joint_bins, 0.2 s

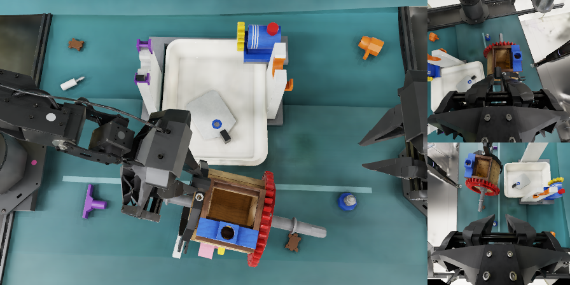R joints 10 -44 42 -6 57 11, -20 -219 254, 1 57 -82, 100 -1 0, 28. L joints -6 -11 28 -8 30 11, -60 40 220, -14 -68 -72, -98 21 0, 17. Camera -176 0 785, 30 2 -95, 3 -100 -1

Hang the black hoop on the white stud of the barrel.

128 128 128 128 128 128 107 127 125 138 126 112 131 11
